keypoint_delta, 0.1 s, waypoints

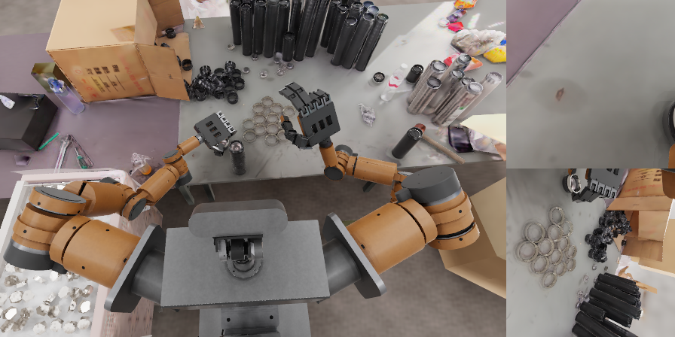R 108 836 674, -59 46 66, -19 72 -67, 84, tips -93 -67 155, -127 -154 154, -104 -175 151, -37 -90 43, -19 -109 35. L -177 1209 766, -17 98 9, 22 -5 98, 50, tips -94 71 151, -114 136 147, -81 146 151, -37 91 43, -18 109 35. Camera 1251, -2 89 45, 100 2 0

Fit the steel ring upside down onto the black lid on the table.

R500500500499503497501497503t500500500i499499500m500499500r499500499 L502504500499500495501500504t500500500i499501500m500500500r500500500l500500500
